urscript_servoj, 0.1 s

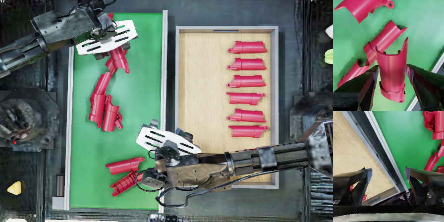R joints 10 22 -17 -22 81 -52, -13 17 170, 35 12 -93, 37 89 26, 58. L joints 35 3 14 1 71 -76, 200 165 138, 2 -1 -100, 33 -94 2, 36. Camera 10 -1 885, 3 3 -100, 2 -100 -3
servoj([0.1798, 0.3844, -0.3007, -0.3808, 1.4222, -0.9022]) # right
rq_move(27) # right
servoj([0.6064, 0.0599, 0.2483, 0.0114, 1.2321, -1.3323]) # left
rq_move(113) # left

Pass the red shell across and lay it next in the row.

servoj([0.1951, 0.4003, -0.3626, -0.4176, 1.4143, -0.9634]) # right
rq_move(24) # right
servoj([0.4892, 0.1630, 0.0932, 0.0059, 1.3658, -1.3319]) # left
rq_move(255) # left
